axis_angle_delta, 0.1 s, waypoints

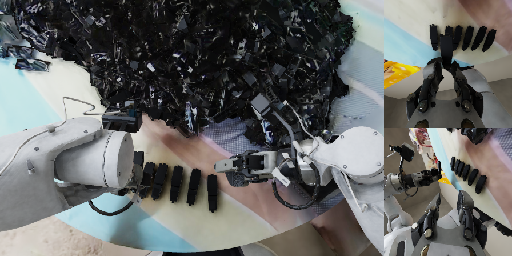R 319 -51 151, 12 85 -51, -10 -50 -86, 42. L 321 126 110, -4 -8 -100, -22 -97 9, 19. Camera 226 22 863, 24 -3 -97, -13 -99 0

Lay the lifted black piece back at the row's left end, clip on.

right position: -0.7 0.3 0.0; rotation: -0.81 0.01 0.59 18.7; gripper: 4.0
left position: 0.7 5.8 -2.7; rotation: 0.40 -0.11 0.91 8.6; gripper: 0.1
